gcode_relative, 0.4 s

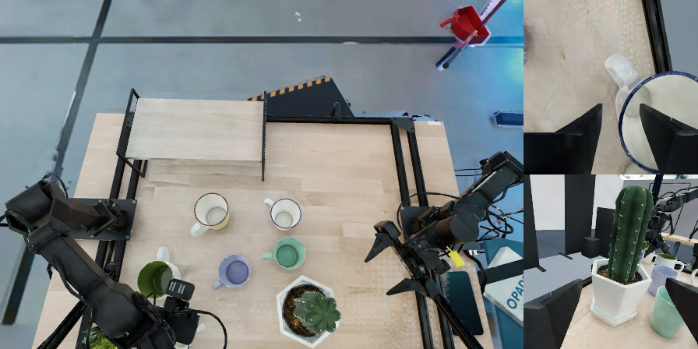R -140 -259 196, -55 84 -7, 82 55 16, 80. L -266 208 94, -16 -22 -96, -96 24 11, 35. Camera -171 5 899, 36 2 -93, 3 -100 -1

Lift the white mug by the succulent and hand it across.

T2 G91 G1 X0.5 Y-0.6 Z-1.7 A-0.1 B0.1 C0.1 S0.0
